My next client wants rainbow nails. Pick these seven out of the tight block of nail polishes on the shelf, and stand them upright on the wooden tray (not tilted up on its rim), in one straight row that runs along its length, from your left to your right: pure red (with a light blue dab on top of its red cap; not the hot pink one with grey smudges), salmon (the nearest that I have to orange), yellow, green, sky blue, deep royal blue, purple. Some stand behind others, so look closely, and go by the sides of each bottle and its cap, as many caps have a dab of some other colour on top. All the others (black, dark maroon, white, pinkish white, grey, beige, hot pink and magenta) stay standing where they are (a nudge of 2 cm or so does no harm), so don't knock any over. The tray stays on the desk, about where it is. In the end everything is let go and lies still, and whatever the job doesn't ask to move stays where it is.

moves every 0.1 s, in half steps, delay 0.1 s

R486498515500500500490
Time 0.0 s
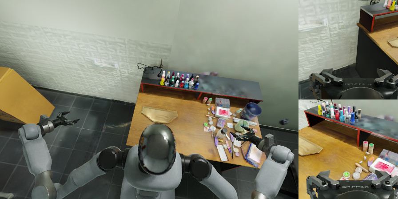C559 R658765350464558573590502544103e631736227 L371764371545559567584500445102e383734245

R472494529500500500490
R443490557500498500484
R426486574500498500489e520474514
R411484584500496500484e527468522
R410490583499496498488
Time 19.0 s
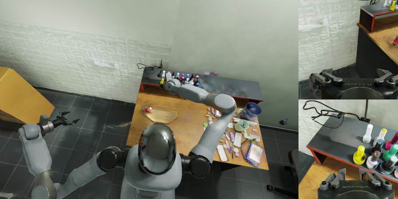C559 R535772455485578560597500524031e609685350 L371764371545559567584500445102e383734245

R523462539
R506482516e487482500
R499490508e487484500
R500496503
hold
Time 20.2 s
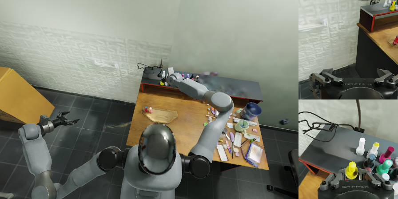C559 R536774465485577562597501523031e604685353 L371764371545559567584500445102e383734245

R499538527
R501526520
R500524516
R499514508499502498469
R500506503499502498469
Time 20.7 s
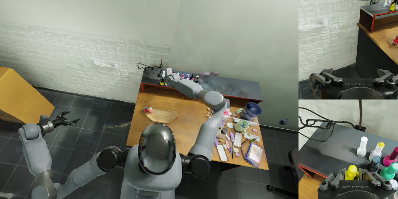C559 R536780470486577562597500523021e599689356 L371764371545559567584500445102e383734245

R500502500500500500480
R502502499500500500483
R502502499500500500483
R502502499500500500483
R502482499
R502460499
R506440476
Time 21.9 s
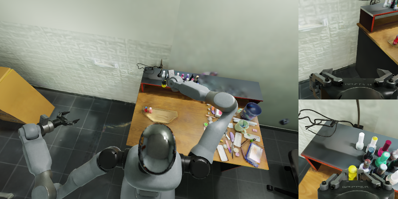C559 R538772452487577563598500521018e607679349 L371764371545559567584500445102e383734245

R457574392497500500490
R455580399
R452584401
R452584401
R453590406
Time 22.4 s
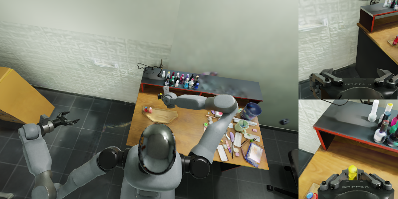C559 R528790428487577563598500520018e608684350 L371764371545559567584500445102e383734245

R457596410
R468600432e475568535
R478600450496500498490e478576532
R489576472
R494552490
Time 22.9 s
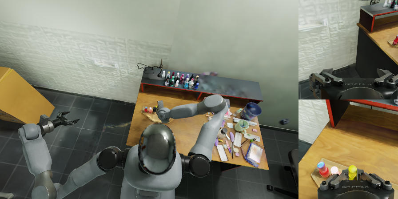C559 R521812413487578561598500520018e603696357 L371764371545559567584500445102e383734245

R500522503
R498508501
hold
R497498503
R498498504
R497498503
hold
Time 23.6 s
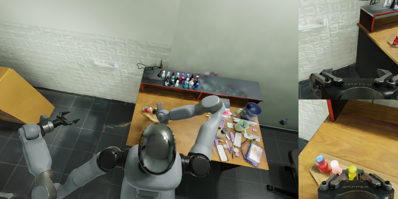C559 R521815414488578561598500520018e601700358 L371764371545559567584500445102e383734245

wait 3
R501512502
R500526503
R503530500
R502524499
R503512500500500500520e506516500
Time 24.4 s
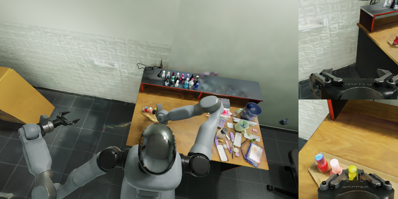C559 R521819414487578562598500520018e600702359 L371764371545559567584500445102e383734245

R502506499500500500520e507512499
R504502499500500500517
R502502499500500500506
hold
R502502499
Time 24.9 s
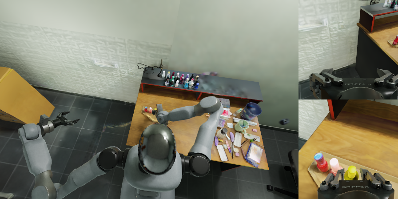C559 R520820414487577562598500521037e601703359 L371764371545559567584500445102e383734245

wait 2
R502476499
R502452499
R518418524501502502500
R535400544501504502500
R556396571503512500500
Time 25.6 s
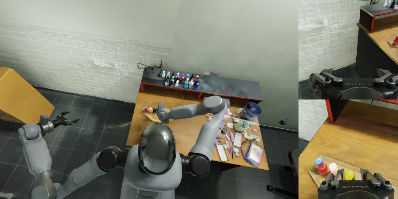C559 R525807417488578561598500519037e606697355 L371764371545559567584500445102e383734245

R562404578503516500500
R571408586503518500500e536470469
R573408588503520500500e531474471
R574410589503522500500
R573408588503522500500
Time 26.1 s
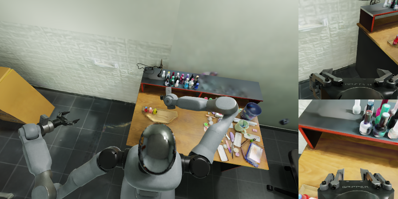C559 R541786436498579562600500504037e613687348 L371764371545559567584500445102e383734245

R575412594503522500500
R572416599504520502500
R562436605503516500500e489510512
R547452610503512500500e477522525
R528476584501508502500
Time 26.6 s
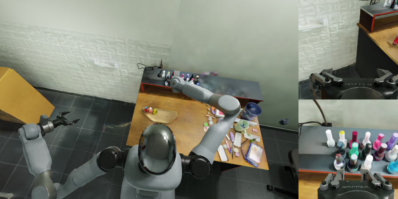C559 R557769459507578562599500489037e612685348 L371764371545559567584500445102e383734245

R517490559
R505498530
R502498511
hold
hold
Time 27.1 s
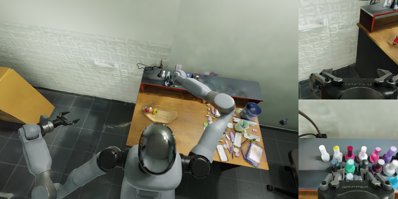C559 R560768467508578562599500487037e609687351 L371764371545559567584500445102e383734245

hold
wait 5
R499512511
R499526520
R502546530
R507556539
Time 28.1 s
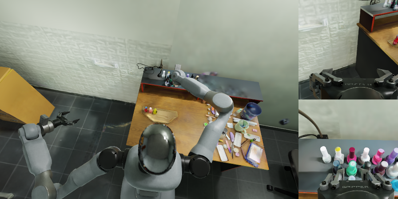C559 R558772471507578563599501488037e606690353 L371764371545559567584500445102e383734245

R512552535
R512540526
R508528519
R507524515
R504514507499500498463
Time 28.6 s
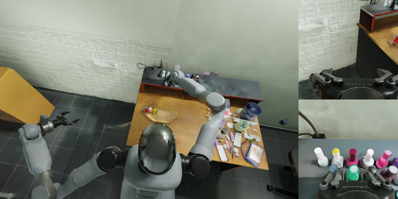C559 R559780477507578563599501488037e602695357 L371764371545559567584500445102e383734245

R504508502499500498463
R503502500500500500474
R504502499500502500480
R504502499502502499480
R504504499500500500480
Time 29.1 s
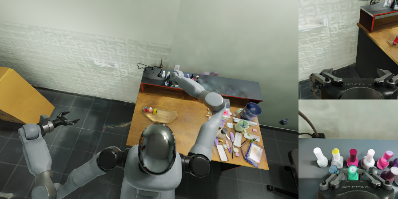C559 R560781478508578563599500488022e601695357 L371764371545559567584500445102e383734245

R503480497
R504454499
R501408502
R497380503
R493382482
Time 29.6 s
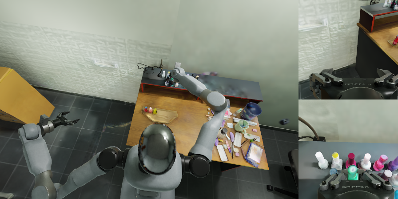C559 R560767477507579561599500488022e604690354 L371764371545559567584500445102e383734245

R492404457503498500490
R482448415502492499490e560470453
R474476387503488500490e575482446
R461522375501486502490
R454546379500484500490
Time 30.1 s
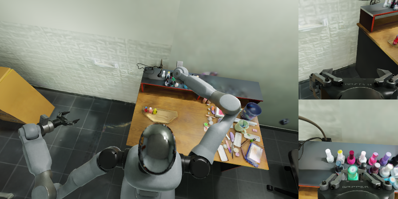C559 R557756457504577564600500493022e614683346 L371764371545559567584500445102e383734245

R449576391497482500490
R452590404497484500490
R449602410497484500490
R447602411497484500490
R449602410498486501490e508548512
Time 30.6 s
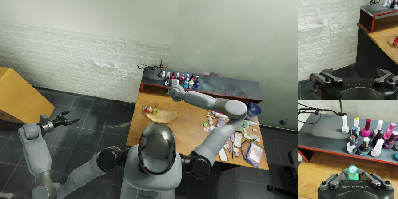C559 R544777434496577563600500507022e621689343 L371764371545559567584500445102e383734245

R450602411498486501490e503550516
R453608411497488500490
R455610417497490500490
R463614432497492500490
R474616448
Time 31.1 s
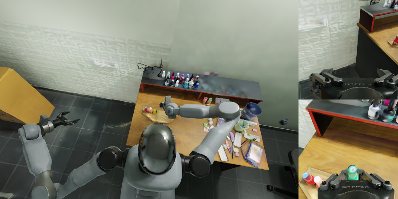C559 R534802416490577563599500516022e619700347 L371764371545559567584500445102e383734245

R487588472
R495560488
R500524503
R500510500
hold
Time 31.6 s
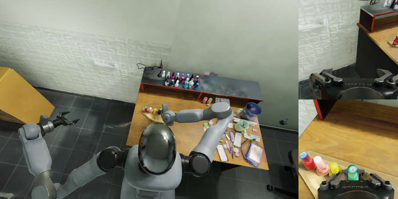C559 R532816412490578562599500516022e615709351 L371764371545559567584500445102e383734245

hold
R500512503
R498524504
R501528502
R501522502e484496512
R501510502500500500517e487490509
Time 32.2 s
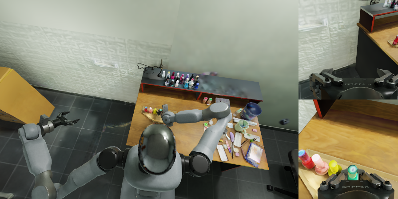C559 R532820413489578562599501516022e614710352 L371764371545559567584500445102e383734245

R500504500500500497517
R502502499500500500514
R500500500500500500505
hold
hold
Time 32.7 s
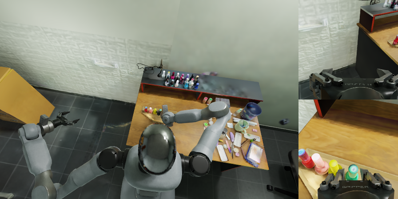C559 R532820413489578562599500517037e613709353 L371764371545559567584500445102e383734245

hold
R500480500
R500460500
R516430515
R533412527501502502500
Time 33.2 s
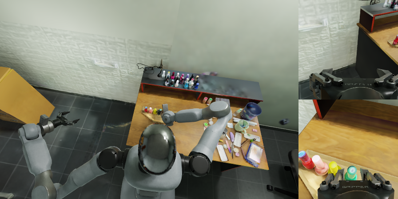C559 R533814413490579561599499517037e616705350 L371764371545559567584500445102e383734245

R560410546503508503500
R573420554501510502500
R586428560503514500500
R586426566503516500500
R587430565501516502500
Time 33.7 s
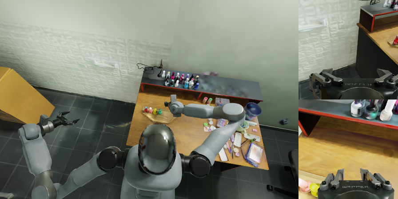C559 R552796424496579561600499508037e625694340 L371764371545559567584500445102e383734245

R587426568504518502500
R589428566503518500500
R587428565503516500500
R589426566503516500500
R590428565503516500500
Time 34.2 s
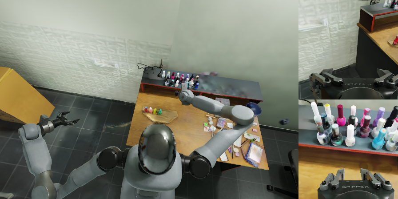C559 R573780439504579562600499494037e630689333 L371764371545559567584500445102e383734245

R582432561504512502500
R577438555503508503500
R557456538
R538466528
R516484513
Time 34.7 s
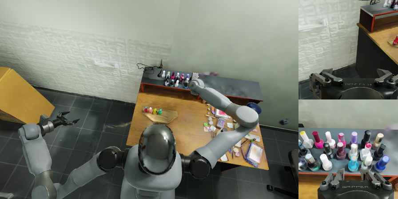C559 R588769450507578562599500488037e632686330 L371764371545559567584500445102e383734245

R507490508
R500496503
R500496503
R498496501
R498496501
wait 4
R501512510
R501524520
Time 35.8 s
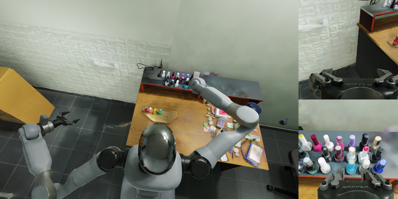C559 R589768451507578563599501488037e631687331 L371764371545559567584500445102e383734245

R505544533
R505554540
R509552535e472510535
R509542526e475504529
R507528518
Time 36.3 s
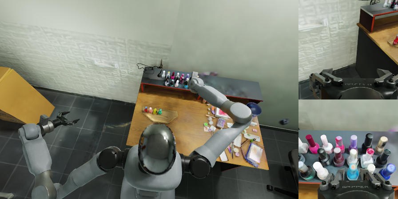C559 R590778460506578563599501489037e627689337 L371764371545559567584500445102e383734245

R505524515
R502516509500502497463
R503510503500502497463
R502504499499500498474
R500504497499500498483
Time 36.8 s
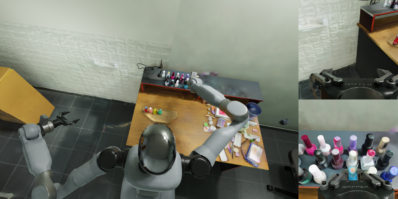C559 R590780462508577563599500488019e625690339 L371764371545559567584500445102e383734245

R502504499500500500483
R502504499500500500483
R500484497
R500462497
R496442477
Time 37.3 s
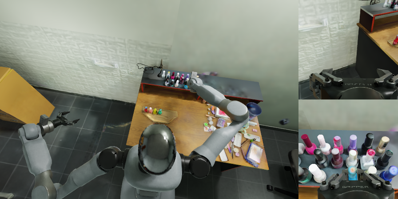C559 R591778461508578562599500488019e626689337 L371764371545559567584500445102e383734245

R492434460
R476460429
R461484409501496502490e532476449
R436520404498490501490e523488465
R424540412500488500490
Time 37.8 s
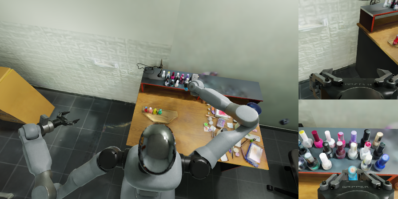C559 R585771444507578563599500489019e631684330 L371764371545559567584500445102e383734245

R414556421500484500490
R412564425498484501490
R413566430497484500490
R410566429497482500490
R409564431500482500490
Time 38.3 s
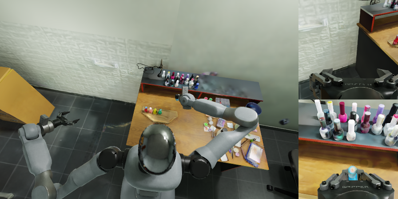C559 R564786427499578563600500502019e630687332 L371764371545559567584500445102e383734245

R412564431500484500490
R414574431497486500490
R418580436497488500490
R440588451497492500490
R457592463
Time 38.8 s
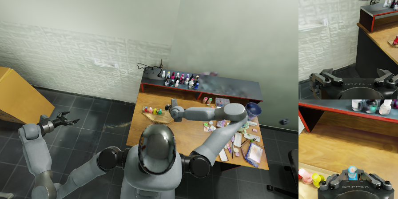C559 R544804412492578563599500513019e624695342 L371764371545559567584500445102e383734245

R483572483
R495550494e492538515
R500520506e500522503
R498504501
R498494507
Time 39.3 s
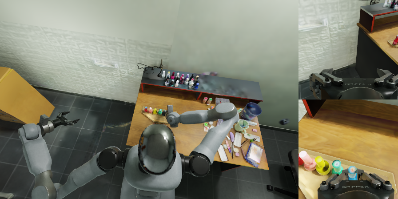C559 R542816409492579561599500513019e620703347 L371764371545559567584500445102e383734245

R500494506
R500494506
R498494504
R498496504
R500496503
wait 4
R500514503
R498528504
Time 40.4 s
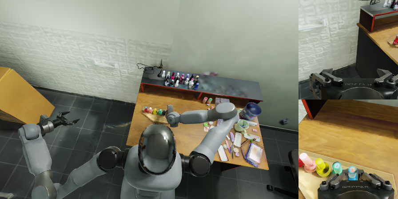C559 R542815411492578562599500513019e620703347 L371764371545559567584500445102e383734245

R498532501
R499526498
R499514498500500500520
R500508497500500500520
R500506497500498500517
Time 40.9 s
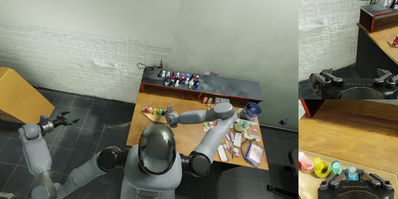C559 R542819412492577563599500512032e619705349 L371764371545559567584500445102e383734245

R500506494499498498505
R500508494
R502506496
R500504497
R502480499
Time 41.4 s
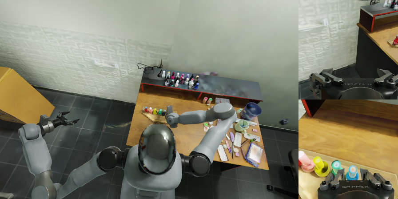C559 R542820411492578563599500513036e620704347 L371764371545559567584500445102e383734245

R502456499
R524424516501502502500
R546410529
R577412547503508503500
R591422554501510502500
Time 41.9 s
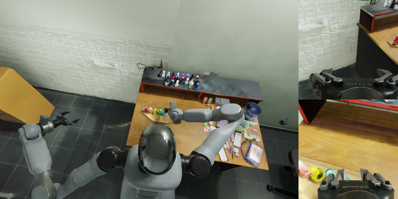C559 R551805415493578562599500511036e626696340 L371764371545559567584500445102e383734245

R603430559503512500500
R606430562503514500500
R608436558503516500500
R606432562503516500500
R606434559500516500500
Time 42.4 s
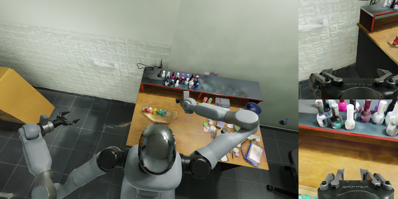C559 R576789428500578562600500501036e635690326 L371764371545559567584500445102e383734245

R607430561503516500500
R607430561503514500500e516494470
R606432559503514500500
R601432559503512500500
R594436554503508500500
